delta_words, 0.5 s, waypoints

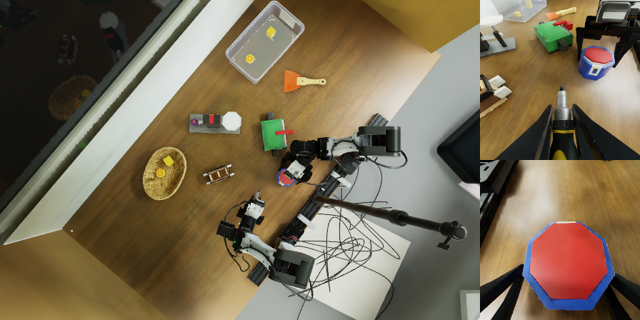R 211 1401 17, -47 66 -59, -77 3 64, 92. L 65 1346 -82, 30 54 79, 93 2 -37, 26. Camera 1424, 0 100 6, 100 0 0

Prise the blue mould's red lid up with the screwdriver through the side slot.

R left 17 up 35 near 3 tipnear 1 tipleft 7 open 1 L left 71 down 17 near 41 tipnear 9 ccw 15 tipleft 1 close 26
